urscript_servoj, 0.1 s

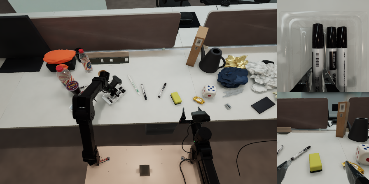R joints 3 0 -1 3 -1 0, 245 -285 161, 100 6 0, 6 -100 0, 88. L joints -6 121 92 -42 14 36, 466 204 27, 27 -29 -92, -71 -70 1, 16. Camera -145 14 969, 54 1 -84, -1 -100 -2
servoj([0.0514, -0.0024, -0.0169, 0.0564, -0.0246, 0.0052]) # right
rq_move(0) # right
servoj([-0.1090, 2.1108, 1.6127, -0.7418, 0.2486, 0.6354]) # left
rq_move(208) # left

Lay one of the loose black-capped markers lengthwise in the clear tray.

servoj([-0.1061, 2.1214, 1.5886, -0.6967, 0.2383, 0.6280]) # left
rq_move(255) # left
